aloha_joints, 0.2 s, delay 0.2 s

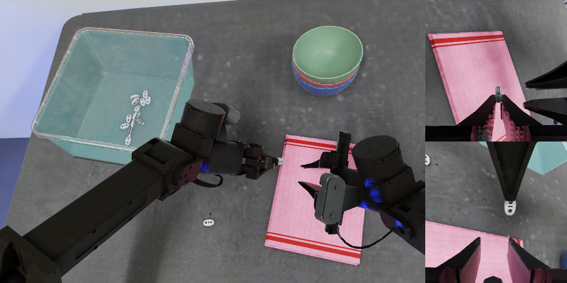R joints 33 82 46 -2 -18 -54, 311 -48 131, 45 67 -59, 86 -14 49, 25. L joints -29 94 67 -19 31 -21, 333 14 142, 24 -74 -63, -43 -66 61, 5. Camera 2 -7 844, 47 17 -87, 7 -99 -15
[-0.510, 1.637, 1.161, -0.338, 0.533, -0.366, 0.06, 0.568, 1.428, 0.799, -0.033, -0.313, -0.935, 0.28]

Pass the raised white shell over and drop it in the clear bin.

[-0.241, 1.635, 1.391, -0.683, 0.457, -0.112, 0.00, 0.372, 0.975, 0.615, -0.337, -0.257, -0.720, 0.29]
